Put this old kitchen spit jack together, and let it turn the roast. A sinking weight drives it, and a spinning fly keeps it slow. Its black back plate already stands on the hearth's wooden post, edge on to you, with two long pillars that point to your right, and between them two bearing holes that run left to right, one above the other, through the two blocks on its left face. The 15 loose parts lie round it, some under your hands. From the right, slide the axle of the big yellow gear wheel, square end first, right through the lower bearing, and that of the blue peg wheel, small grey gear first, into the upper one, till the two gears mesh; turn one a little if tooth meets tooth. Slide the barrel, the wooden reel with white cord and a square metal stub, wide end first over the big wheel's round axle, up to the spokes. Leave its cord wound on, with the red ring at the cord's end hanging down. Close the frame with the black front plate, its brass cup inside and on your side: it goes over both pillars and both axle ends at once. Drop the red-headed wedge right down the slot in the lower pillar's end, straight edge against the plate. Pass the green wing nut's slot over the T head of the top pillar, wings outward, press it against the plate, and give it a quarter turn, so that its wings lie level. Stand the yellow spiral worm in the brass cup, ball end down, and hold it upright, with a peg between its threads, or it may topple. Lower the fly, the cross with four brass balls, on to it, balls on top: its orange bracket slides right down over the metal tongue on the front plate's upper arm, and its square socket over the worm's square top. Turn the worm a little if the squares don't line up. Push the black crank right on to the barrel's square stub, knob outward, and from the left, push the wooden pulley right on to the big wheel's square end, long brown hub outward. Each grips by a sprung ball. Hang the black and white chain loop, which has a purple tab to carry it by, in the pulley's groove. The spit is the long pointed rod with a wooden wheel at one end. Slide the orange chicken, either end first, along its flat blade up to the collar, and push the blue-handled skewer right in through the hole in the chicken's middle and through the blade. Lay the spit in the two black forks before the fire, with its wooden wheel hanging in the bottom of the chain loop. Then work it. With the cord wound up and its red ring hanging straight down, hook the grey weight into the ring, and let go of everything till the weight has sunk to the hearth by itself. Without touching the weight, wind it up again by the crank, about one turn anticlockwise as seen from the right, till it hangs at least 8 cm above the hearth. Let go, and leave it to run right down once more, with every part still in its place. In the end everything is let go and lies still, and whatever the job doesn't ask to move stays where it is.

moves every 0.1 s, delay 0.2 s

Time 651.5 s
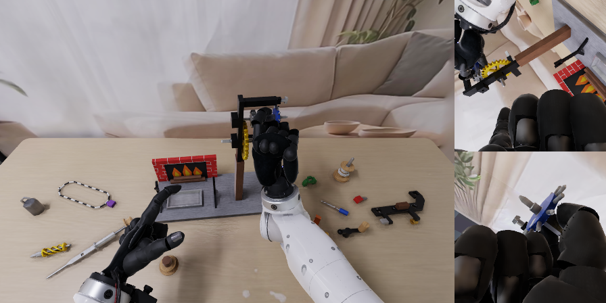C546 R520579354475484596496599515011e554591245 L480608305595483527477520595094e416589184

R495500499e490501497
R495500499e489501497
R500501501
R499501501
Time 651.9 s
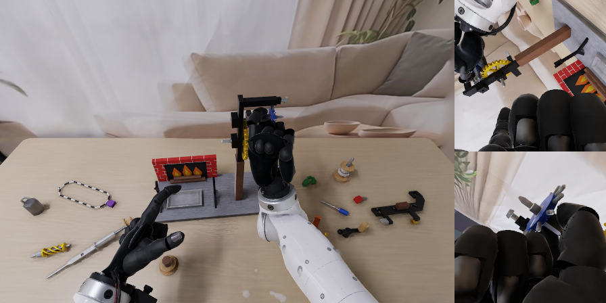C546 R517579353474484595497599516011e552592244 L480608305595483527477520595094e416589184

R498500500
R497500500
R496500500
R495500500
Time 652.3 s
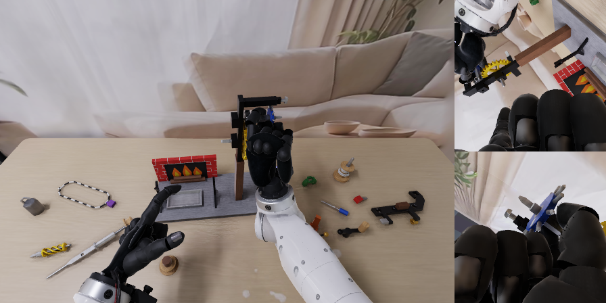C546 R517579353475484596496599515011e551592244 L480608305595483527477520595094e416589184

R495500500
R497500500e493500498
Re494501498
R500500500
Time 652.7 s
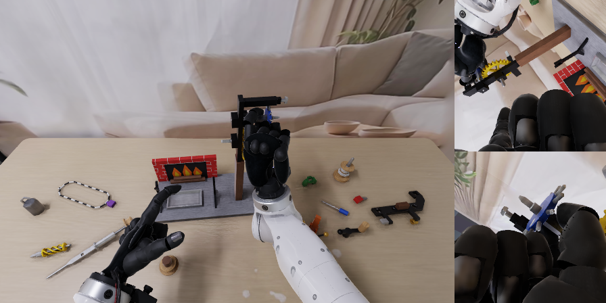C546 R515579353475484596497599515011e550592244 L480608305595483527477520595094e416589184

hold
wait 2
R500500500500500500514
R500500500500500500512
hold
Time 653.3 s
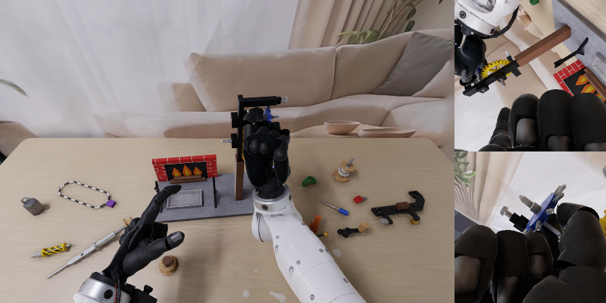C546 R515579353475484596496599515011e549592244 L480608305595483527477520595094e416589184

hold
hold
hold
hold
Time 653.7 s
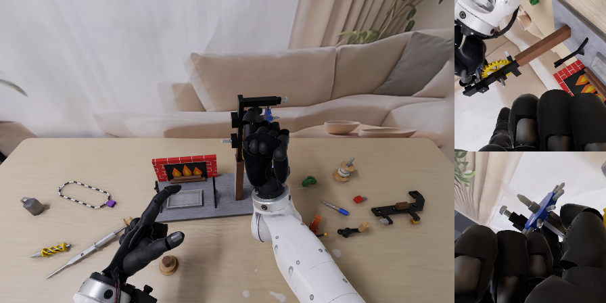C546 R515579353475484596496599515016e549592242 L480608305595483527477520595094e416589184

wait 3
R504502486
R508505472
R515506463496502499500
R521504462492503497500
R535502462485505495500
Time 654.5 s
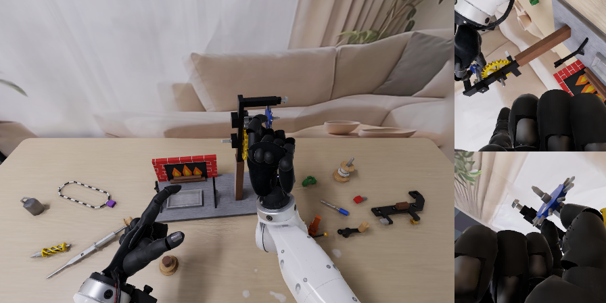C546 R519581345477488596497599512016e556596231 L480608305595483527477520595094e416589184

R545501464478507493500e548500424
R547508476474504493500e546491436
R550515490472503493500
R548520503471499491500
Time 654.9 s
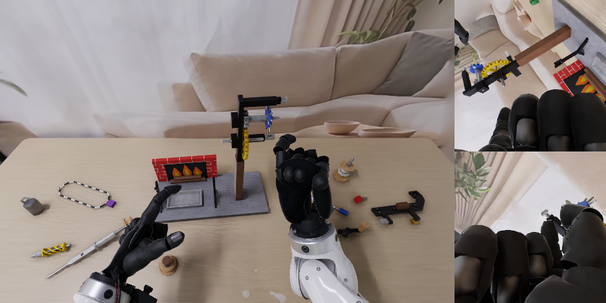C546 R536586333484521597507598480016e574597209 L480608305595483527477520595094e416589184

R543523509471497492500
R543526516472496492500
R541528519471495492500
R543528523471496491500
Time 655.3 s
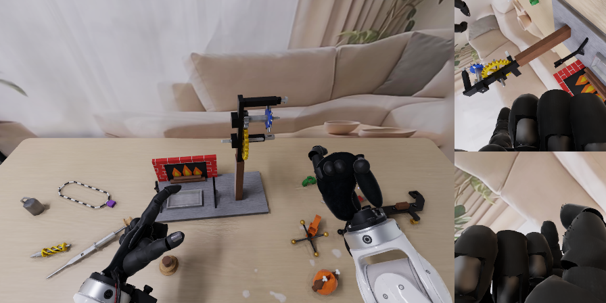C546 R554598337486563576520578440016e592588204 L480608305595483527477520595094e416589184

R544529526472497491500
R544529531474499492500
R543529534475500492500
R539528538478503492500
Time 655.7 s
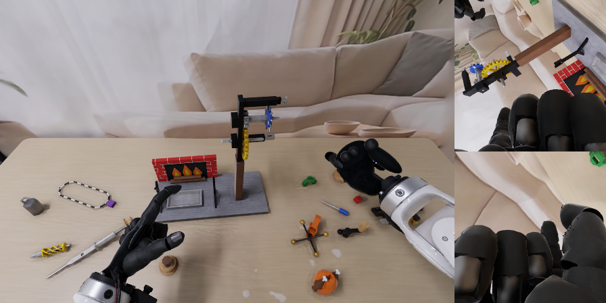C546 R571612347492590542531543415016e601581217 L480608305595483527477520595094e416589184

R537526543482506491500
R532526545484506492500
R531526546484507492500
R519515528491505495500
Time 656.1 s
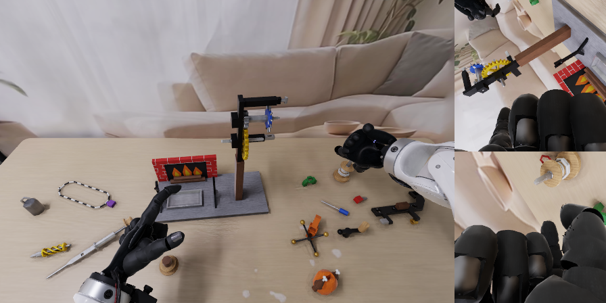C546 R586624363506599515529513405016e598577239 L480608305595483527477520595094e416589184

R504503509
hold
hold
hold
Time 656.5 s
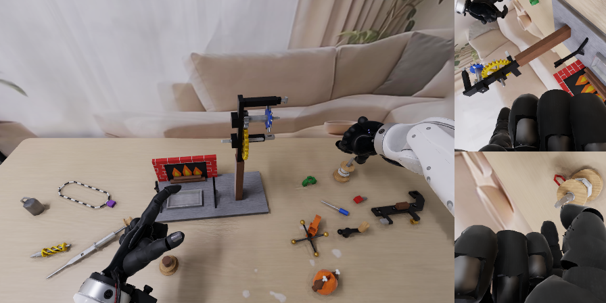C546 R591628370510599507525504403016e592573252 L480608305595483527477520595094e416589184

R500503500500499500500
R502506501500498500500
R502505501
R503505501500498500500
R502506502
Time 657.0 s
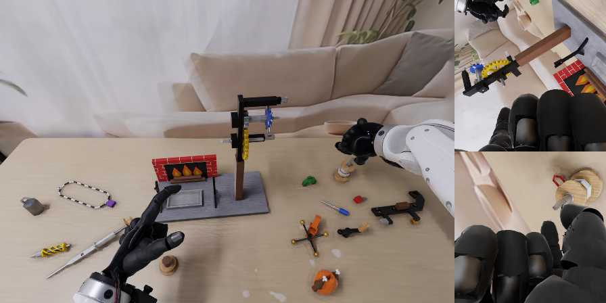C546 R591630370510599507528504404016e592572253 L480608305595483527477520595094e416589184

R503505501499499500500
R501505501499498500500
R501505501
R501506500500499499500
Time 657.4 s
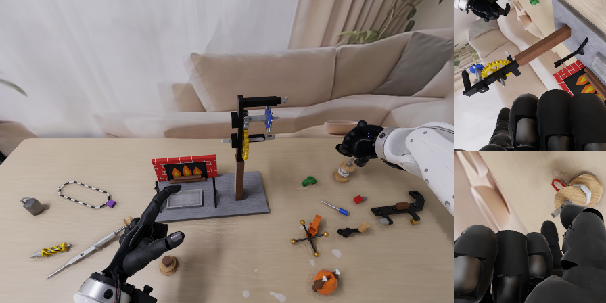C546 R592631370510599507530504405016e592571254 L480608305595483527477520595094e416589184

R501506501
R500506501500498500500
R501505501
R502505501
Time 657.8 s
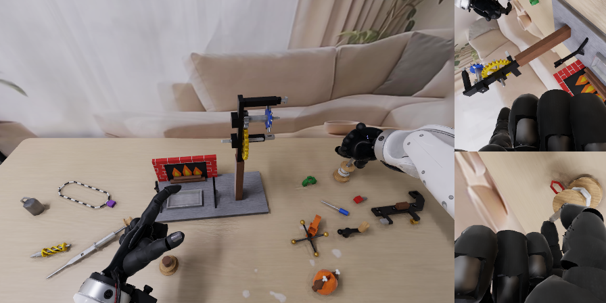C546 R593634370510599507532503405016e591571255 L480608305595483527477520595094e416589184

R500506501
R500505501
R500505501
R500506501
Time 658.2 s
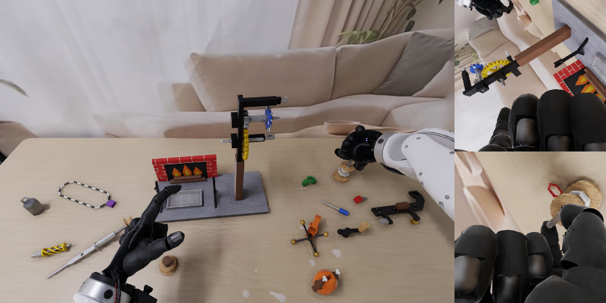C546 R593636371510599507532503405016e590570256 L480608305595483527477520595094e416589184

R500506500
R500503500
hold
hold
